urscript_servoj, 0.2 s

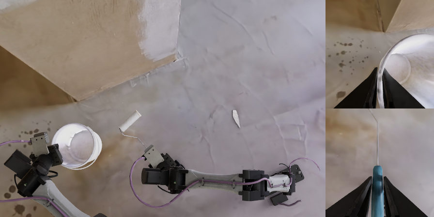R joints 63 135 115 -50 20 41, 296 144 90, 45 13 -88, 31 -95 1, 24. L joints 27 129 126 -65 26 30, 497 482 191, 51 -24 -83, -18 -97 16, 9. Camera 292 116 1273, 16 -7 -98, -40 -92 0
servoj([1.1026, 2.3544, 2.0101, -0.8708, 0.3537, 0.7211]) # right
rq_move(188) # right
servoj([0.4781, 2.2577, 2.2059, -1.1283, 0.4533, 0.5210]) # left
rq_move(230) # left

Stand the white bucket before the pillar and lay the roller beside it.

servoj([1.1517, 2.4769, 2.2216, -0.9552, 0.3097, 0.6537]) # right
rq_move(255) # right
servoj([0.5154, 2.3510, 2.3369, -1.1044, 0.3828, 0.4412]) # left
rq_move(255) # left
